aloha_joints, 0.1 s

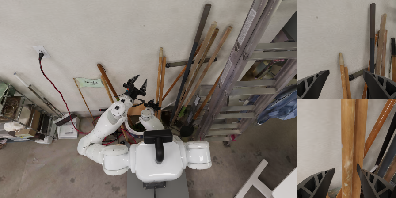R joints -73 -104 59 -54 18 6 -57, 547 -44 716, 81 -36 -46, -37 -92 8, 39. L joints 64 -45 -71 -140 -73 38 29, 450 58 1197, 84 -54 0, -54 -84 0, 56. Camera -143 42 2003, 49 -2 -87, -6 -100 -1
[1.112, -0.783, -1.243, -2.442, -1.278, 0.668, 0.505, 0.71, -1.267, -1.810, 1.035, -0.939, 0.309, 0.110, -0.987, 0.49]

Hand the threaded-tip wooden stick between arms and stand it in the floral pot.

[1.112, -0.783, -1.243, -2.441, -1.277, 0.668, 0.507, 0.71, -1.236, -1.813, 1.045, -0.886, 0.318, 0.086, -0.977, 0.43]
